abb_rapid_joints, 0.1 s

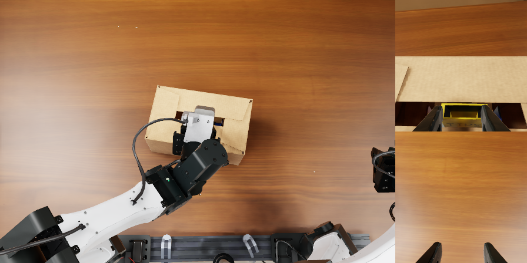R joints -63 52 44 -53 -44 -52, 199 -374 191, 77 2 -64, 2 -100 -1, 35. L joints -54 78 35 7 -40 -24, 290 24 149, 88 -15 -46, -17 -99 0, 33. Camera 29 37 896, 30 -1 -95, -1 -100 0
T_ROB_R: MoveAbsJ [-62.8,52.0,43.8,-53.3,-43.7,-52.3], vmax, fine, tool0;
T_ROB_R: g_MoveTo 35.4;
T_ROB_L: MoveAbsJ [-54.2,78.0,35.4,7.4,-40.1,-24.2], vmax, fine, tool0;
T_ROB_L: g_MoveTo 32.9;

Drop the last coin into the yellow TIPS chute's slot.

T_ROB_R: g_MoveTo 35.7;
T_ROB_L: g_MoveTo 32.3;
